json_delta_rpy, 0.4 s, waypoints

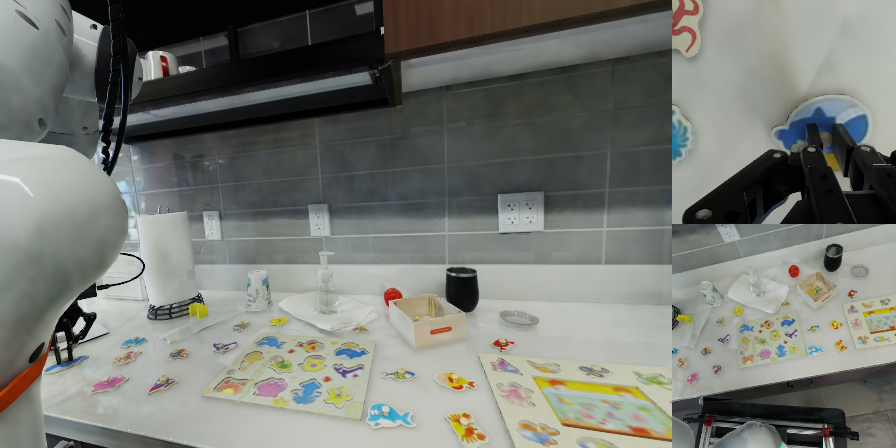R 222 539 21, 0 -1 -100, -93 37 0, 12. Camera -8 -313 352, 88 46 -11, 46 -89 -7

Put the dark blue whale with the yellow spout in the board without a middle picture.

{"arm": {"position": {"x": 4.0, "y": -9.1, "z": 43.6}, "rotation": {"roll": 0.4, "pitch": 0.0, "yaw": -1.4}, "grip": 0.01}}
